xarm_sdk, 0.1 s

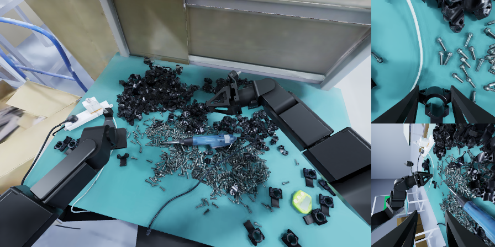R 540 -61 181, -3 92 -39, 15 -38 -91, 38. L 470 278 47, 32 5 -95, 15 -99 0, 43. Base. Camera 218 25 629, 50 0 -87, 0 -100 0
right.set_servo_cartesian([540.1, -61.5, 181.0, -113.2, -6.9, 5.1])
right.set_gripper_position(321)
left.set_servo_cartesian([470.3, 277.8, 47.5, 179.9, -18.9, 8.7])
left.set_gripper_position(364)
base.move(0.0, 0.0, 0.0)

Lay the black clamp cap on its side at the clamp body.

right.set_servo_cartesian([540.1, -61.5, 181.1, -113.2, -6.9, 5.0])
right.set_gripper_position(328)
left.set_servo_cartesian([466.5, 278.0, 44.0, 179.9, -19.0, 8.8])
left.set_gripper_position(266)
